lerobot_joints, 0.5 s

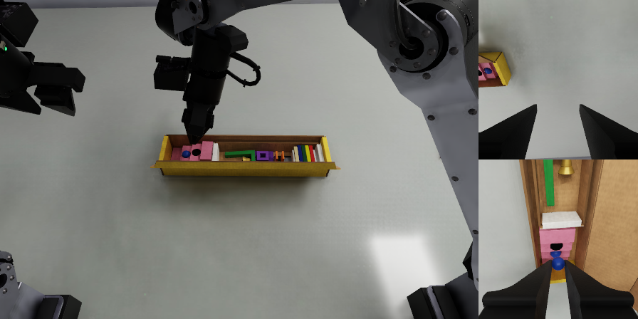R joints 46 133 108 -58 -16 -40, 291 83 65, -12 26 -96, -99 3 14, 14. L joints -5 66 54 -57 -1 -1, 249 270 172, 35 -2 -94, 9 100 1, 50. Camera -88 8 471, 62 -1 -78, -2 -100 0
{"right_j1.pos": 45.9, "right_j2.pos": 133.4, "right_j3.pos": 107.8, "right_j4.pos": -58.5, "right_j5.pos": -16.0, "right_j6.pos": -40.0, "right_grip.pos": 16, "left_j1.pos": -5.4, "left_j2.pos": 66.0, "left_j3.pos": 54.1, "left_j4.pos": -57.1, "left_j5.pos": -1.1, "left_j6.pos": -0.6, "left_grip.pos": 56}

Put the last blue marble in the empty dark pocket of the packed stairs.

{"right_j1.pos": 46.0, "right_j2.pos": 133.8, "right_j3.pos": 105.1, "right_j4.pos": -55.1, "right_j5.pos": -16.0, "right_j6.pos": -39.5, "right_grip.pos": 0, "left_j1.pos": -5.4, "left_j2.pos": 66.0, "left_j3.pos": 54.1, "left_j4.pos": -57.1, "left_j5.pos": -1.1, "left_j6.pos": -0.6, "left_grip.pos": 56}
